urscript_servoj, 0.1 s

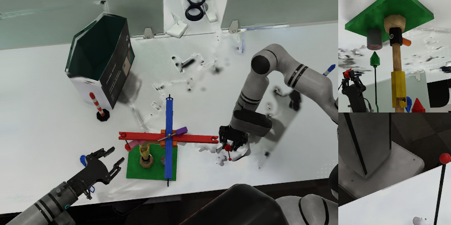R joints 26 83 -112 -70 84 89 -119, 226 -244 79, -26 37 -89, 78 63 4, 20. L joints -23 -94 105 58 -125 -71 -75, 357 64 210, 17 -94 -30, 98 16 6, 34. Camera 124 49 1017, 30 -20 -93, -57 -82 0
servoj([0.4461, 1.4444, -1.9552, -1.2273, 1.4658, 1.5560, -2.0729]) # right
rq_move(177) # right
servoj([-0.4088, -1.6440, 1.8307, 1.0169, -2.1761, -1.2365, -1.3167]) # left
rq_move(120) # left

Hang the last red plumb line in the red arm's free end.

servoj([0.3895, 1.4332, -1.8960, -1.1910, 1.5809, 1.6085, -2.0718]) # right
rq_move(255) # right
rq_move(117) # left
